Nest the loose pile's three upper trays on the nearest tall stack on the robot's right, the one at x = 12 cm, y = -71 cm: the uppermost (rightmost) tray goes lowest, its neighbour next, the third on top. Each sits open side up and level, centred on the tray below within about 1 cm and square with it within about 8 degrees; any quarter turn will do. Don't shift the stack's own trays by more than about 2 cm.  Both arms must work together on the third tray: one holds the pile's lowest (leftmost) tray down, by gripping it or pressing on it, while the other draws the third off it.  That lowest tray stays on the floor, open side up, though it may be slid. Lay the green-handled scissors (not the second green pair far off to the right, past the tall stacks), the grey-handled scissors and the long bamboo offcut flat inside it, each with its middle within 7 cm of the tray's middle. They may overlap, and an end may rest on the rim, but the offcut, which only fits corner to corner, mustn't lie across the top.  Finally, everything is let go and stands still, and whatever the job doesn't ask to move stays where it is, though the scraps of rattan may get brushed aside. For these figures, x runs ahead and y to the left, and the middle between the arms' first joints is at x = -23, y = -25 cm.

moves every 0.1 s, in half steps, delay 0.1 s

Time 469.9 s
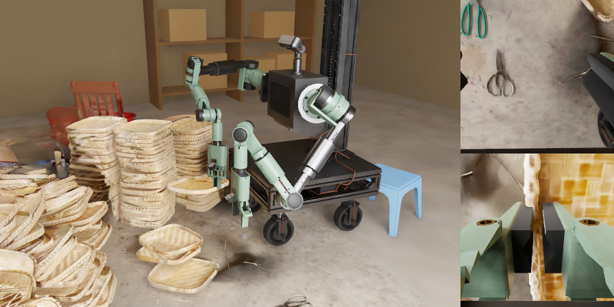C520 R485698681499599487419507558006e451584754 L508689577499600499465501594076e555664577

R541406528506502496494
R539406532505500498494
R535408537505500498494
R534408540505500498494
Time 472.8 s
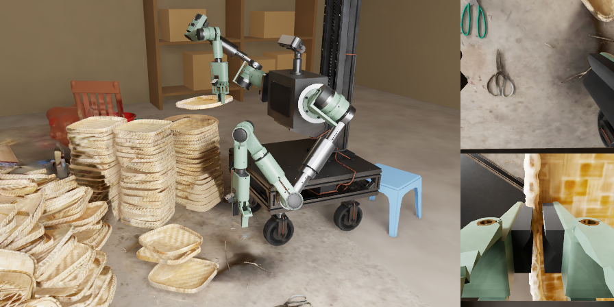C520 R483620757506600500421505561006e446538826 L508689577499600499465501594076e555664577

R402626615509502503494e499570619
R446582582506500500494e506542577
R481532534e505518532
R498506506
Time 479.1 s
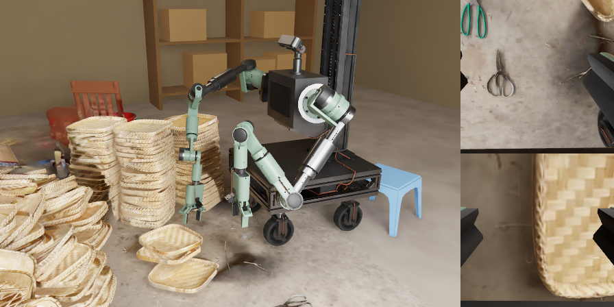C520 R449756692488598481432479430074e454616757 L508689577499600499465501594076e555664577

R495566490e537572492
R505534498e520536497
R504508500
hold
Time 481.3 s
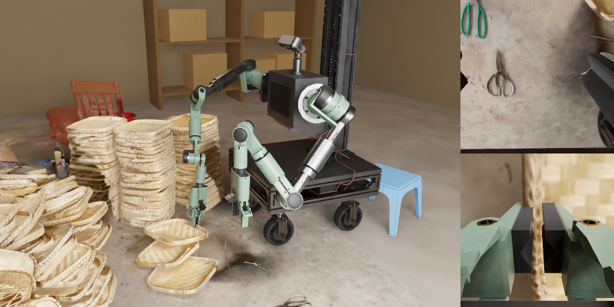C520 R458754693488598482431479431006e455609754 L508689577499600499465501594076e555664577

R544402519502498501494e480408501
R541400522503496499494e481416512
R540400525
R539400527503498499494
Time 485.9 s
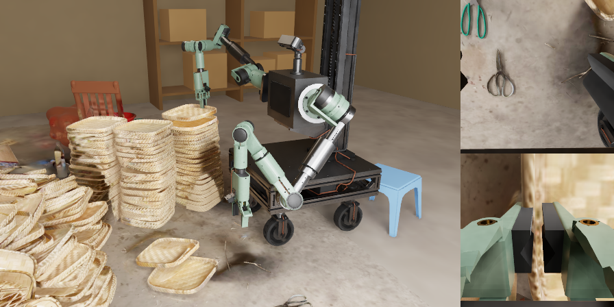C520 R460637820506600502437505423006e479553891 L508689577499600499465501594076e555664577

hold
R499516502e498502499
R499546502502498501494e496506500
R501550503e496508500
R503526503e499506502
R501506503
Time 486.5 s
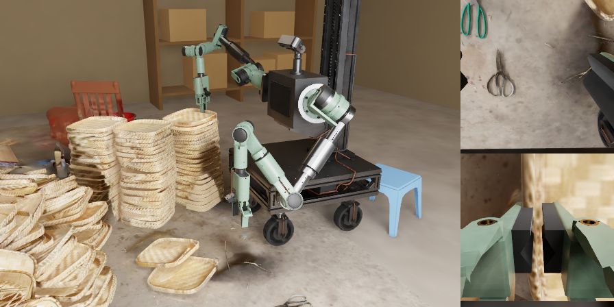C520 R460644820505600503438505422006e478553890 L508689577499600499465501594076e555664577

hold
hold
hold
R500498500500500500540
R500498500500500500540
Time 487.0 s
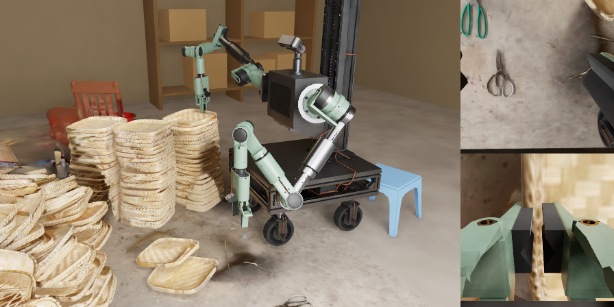C520 R460645820505600503438505422012e478554891 L508689577499600499465501594076e555664577

R500498500500500500540
R500496500500500500540
R500480500500500500529
R500464500500500500518
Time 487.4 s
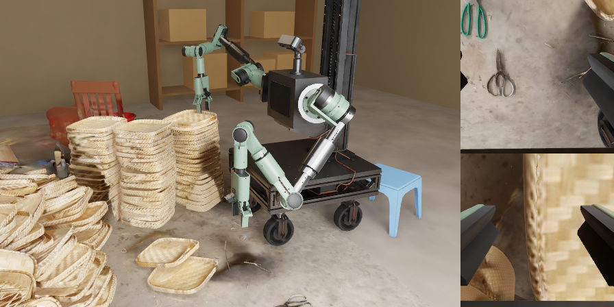C520 R460643820505600503438506422070e478553891 L508689577499600499465501594076e555664577

R499442497500500500505
R498424499
R500438500
R501458498
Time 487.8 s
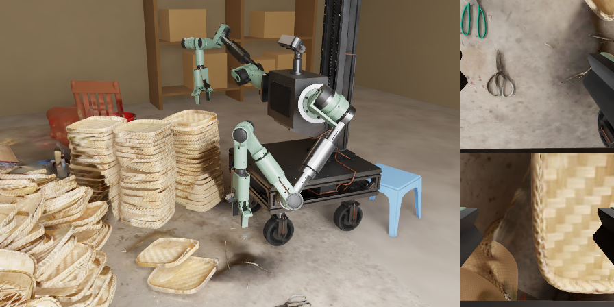C520 R460630820505600503437506422074e479551890 L508689577499600499465501594076e555664577

R500450500
R500434500
R500460500
R500490500
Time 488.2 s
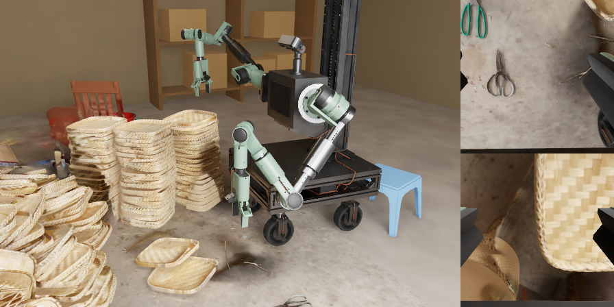C520 R459620820505600503437505422074e480548889 L508689577499600499465501594076e555664577

hold
hold
L494506504500498500500e499500502
L480520514503490499500e495502507
L461538526503480497500e491502512
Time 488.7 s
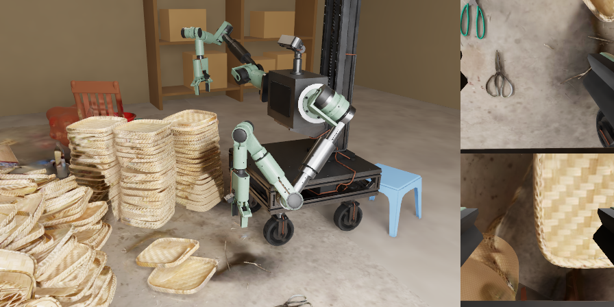C520 R459620820505600503437505422074e480547889 L506691578500600500461500592076e555665578

L445558539502474494500e487502517
L437576549503468492500e485504522
L434592552500462494500e486504527
L436606553498458493500e484506530
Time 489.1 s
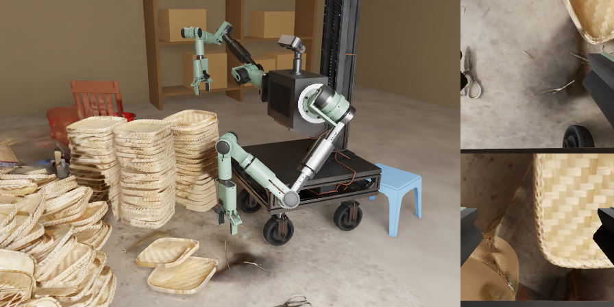C520 R460620820505600503437505422074e480547889 L495705586504600502442501582076e553665581

L442616553496456494500e484506532
L452620548493456495500e486504533
L462618539491458497500e486504533
L471612528488462498500e486502531
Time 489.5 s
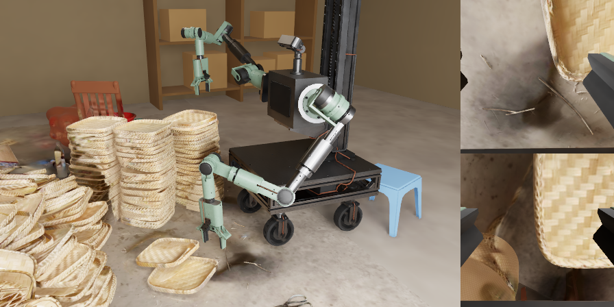C520 R460620820505600503437505422074e480547889 L482733598508600499415507553076e550666589

L480600520490468498500e488502527
L487580512491474501500e490502522
L492558505491480501500e494502517
L497534503494488500500e494500511
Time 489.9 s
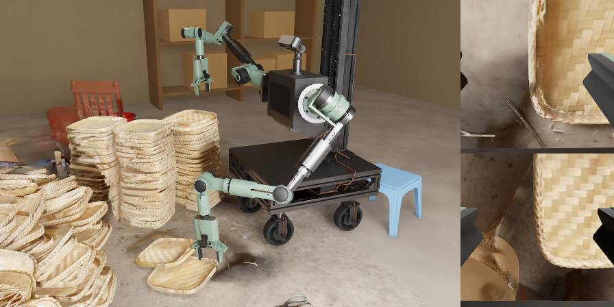C520 R460620820505600503437505422074e480547889 L479750600509599494407511534076e548667593

L499512502e499500504
hold
hold
hold
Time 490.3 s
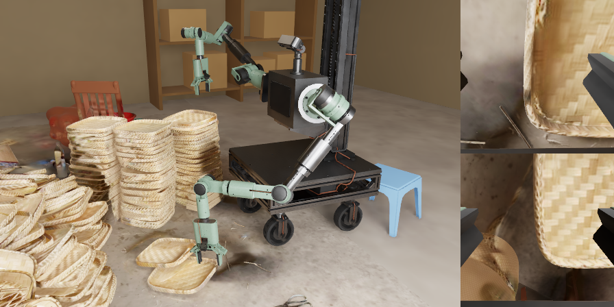C520 R460620820505600503437505422074e480547889 L479753601509599493406511531076e547667595

hold
L501522498e501502503
L502560494500502500500e504506508
L505562493e503506510
L505530498e505504504
L501506498
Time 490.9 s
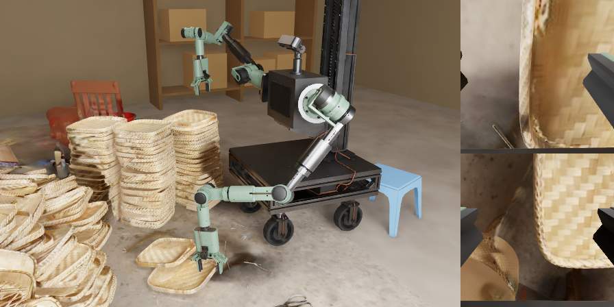C520 R460620820505600503437505422074e480547889 L480763599510599492406511531076e547667596

hold
hold
hold
L500500500500502500460
L500500500500502500460
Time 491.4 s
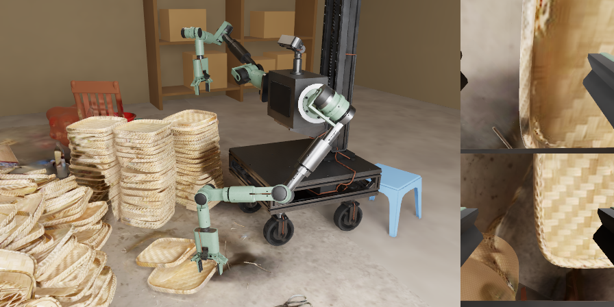C520 R460620820505600503437505422074e480547889 L479762599509599492406511531072e547667596

L500500500500500500460
L500500500500500500460
L500500500502500501473
L500500500500500500488
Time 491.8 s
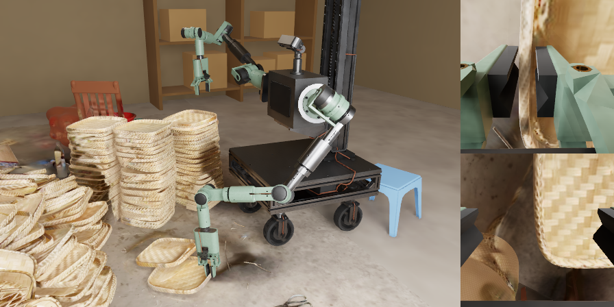C520 R460620820505600503437505422074e480547889 L479762600509599493406511532006e547667596

L500500500500500500495
L499500502500500500495
L502500501500500500495
hold
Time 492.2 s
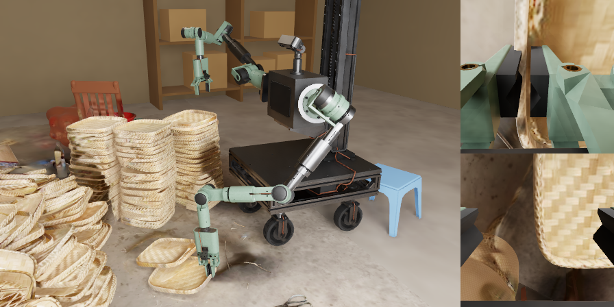C520 R460620820505600503437505422074e480547889 L479762600509599493406511532006e547667596

hold
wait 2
R498500495e501496498
R492496482e499480487
R485492467500504500500e498456471
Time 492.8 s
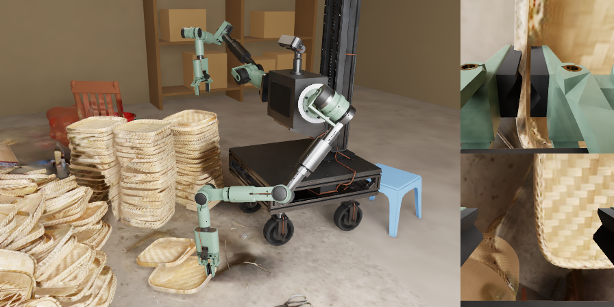C520 R459619819505600503438506422074e480544886 L479762600509599493406511532006e547667596

R477490447499506502500e494434453
R469492429e489420432
R461498411499504502500e481412408
R456510390500504504500e473412383
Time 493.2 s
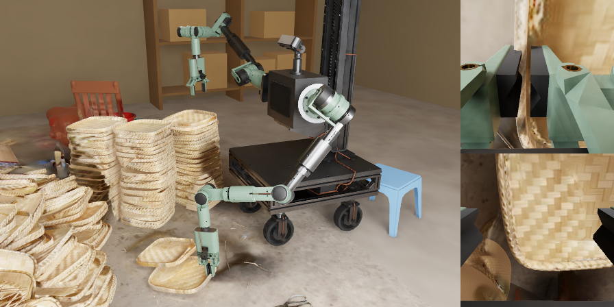C520 R454618806504600501435504424074e477532874 L479762600509599493406511532006e547667596

R454526372e463420358
R455544356499500504500e456434337
R459564340497496503500e455456323
R470586329497494503500e450480307
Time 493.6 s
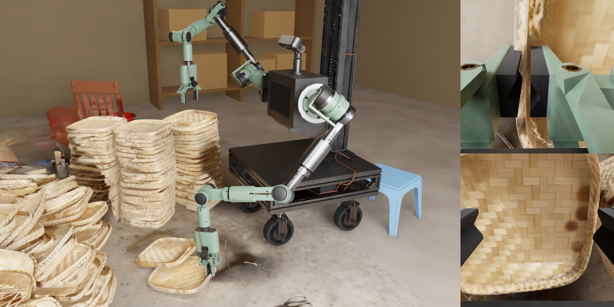C520 R442626771501600499435500424074e469517838 L479762600509599493406511532006e547667596

R486610324495492502500e452508301
R506626323494490500500e458534303
R527636329492488497500e466556310
R548642341491488495500e475572325
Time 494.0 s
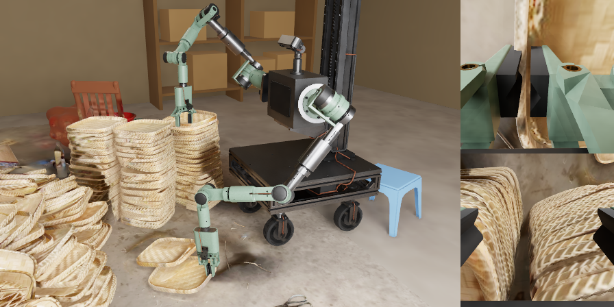C520 R442652733500600494440495420074e460521799 L479762600509599493406511532006e547667596

R564642355491490495500e486582343
R577632373489490494500e495586364
R582614394490490492500e502580390
R575594419492492493500e507570413
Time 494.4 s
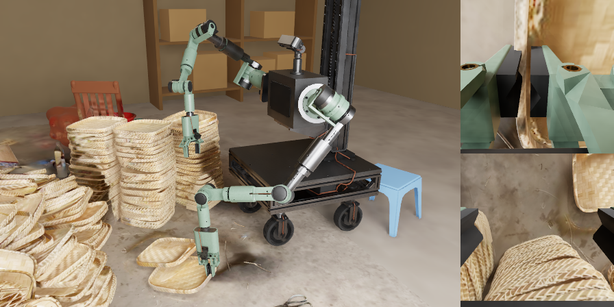C520 R455677708505599487445491417074e458535772 L479762600509599493406511532006e547667596

R559568443493496495500e508554439
R537540469e506532466
R513514488e503512486
hold
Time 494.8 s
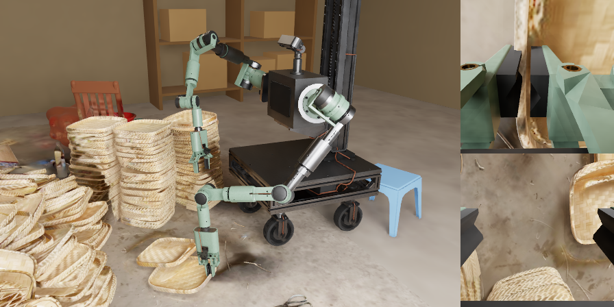C520 R466689697508598483447490416074e459546759 L479762600509599493406511532006e547667596

hold
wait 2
R496510492498498499500e492514499
R483536470495494502500e482544491
R471570445490492505500e473582480
